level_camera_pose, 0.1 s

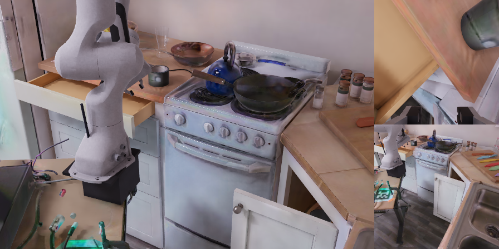R -205 814 1702, 47 85 24, 82 -52 25, 36. Camera 856, 0 50 87, 100 0 0
R449704675547585524582448525036

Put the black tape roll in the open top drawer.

R451697684541589518589456510035
